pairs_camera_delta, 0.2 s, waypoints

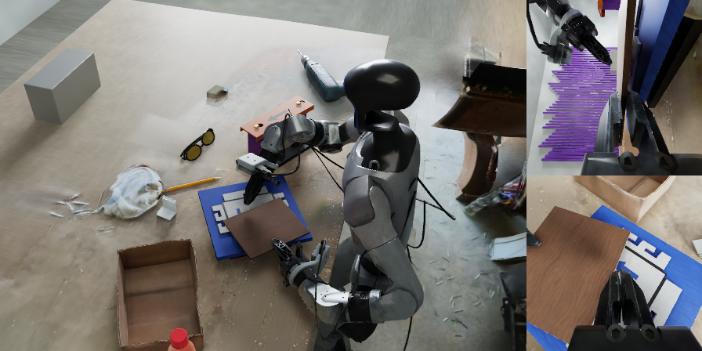R -37 61 1351, -42 90 4, -80 -39 46, 0. L 29 157 1280, -51 -57 64, 0 75 67, 5. Camera 1047, 0 -75 -66

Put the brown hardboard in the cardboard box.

R: position x=+1 y=+0 z=+1 rotation rx=-0.4 ry=-0.2 rz=-0.3 | L: position x=-1 y=-10 z=-8 rotation rx=+0.1 ry=-0.2 rz=+0.5 grip=-5
